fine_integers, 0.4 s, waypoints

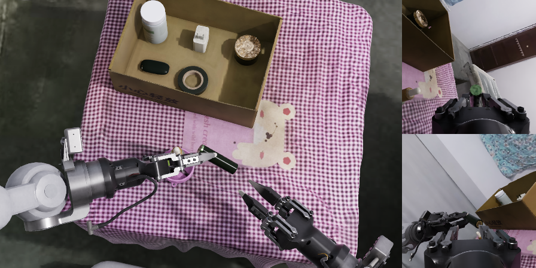R 356 -77 165, 50 87 0, 68 -39 -62, 38. L 401 5 164, 45 -87 -21, -20 -33 92, 21. Camera 125 -39 1172, 30 6 -95, 20 -98 0
35556,-7652,16528,-16534,-3199,-11015,3770,40133,452,16436,18178,1294,5854,2067

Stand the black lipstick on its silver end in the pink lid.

33634,-6230,17705,-14082,785,-10387,3874,37441,1785,18515,14889,3646,4443,1000
